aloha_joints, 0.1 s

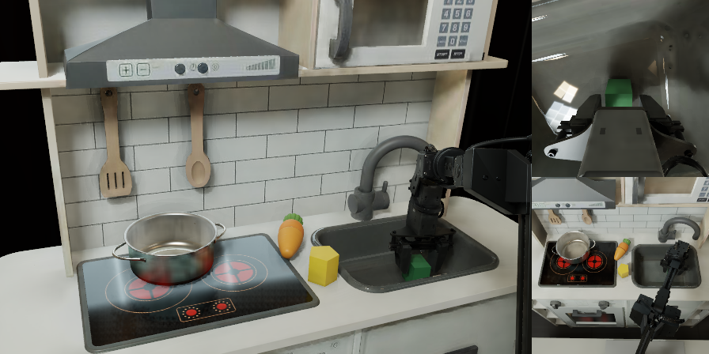R joints -27 25 -7 0 72 -11, 344 -178 36, 0 1 -100, -28 -96 -1, 39. Camera -187 336 455, 83 -40 -38, -42 -91 3
[-0.473, 0.445, -0.120, -0.005, 1.249, -0.197, 0.77]

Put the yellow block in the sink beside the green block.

[-0.456, 0.404, -0.224, -0.005, 1.389, -0.195, 1.00]
